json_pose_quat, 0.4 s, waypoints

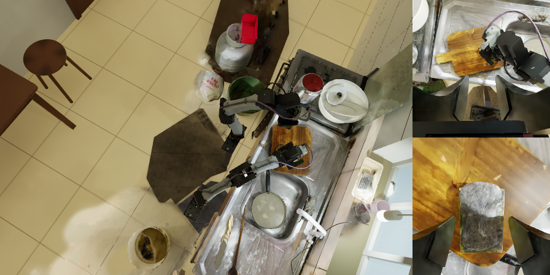R 354 277 71, 36 58 -73, 83 -55 -3, 87. L 238 309 414, 75 13 -65, 17 -99 -1, 44. Camera 111 -330 1638, -16 28 -95, 87 49 0
{"right": {"position": [0.354, 0.277, 0.071], "rotation": [0.185, -0.824, -0.434, -0.314], "gripper": 0.087}, "left": {"position": [0.238, 0.309, 0.414], "rotation": [0.038, -0.906, -0.075, -0.415], "gripper": 0.044}}

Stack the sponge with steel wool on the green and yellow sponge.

{"right": {"position": [0.321, 0.229, 0.156], "rotation": [0.185, -0.824, -0.434, -0.313]}, "left": {"rotation": [0.039, -0.906, -0.074, -0.416], "gripper": 0.043}}
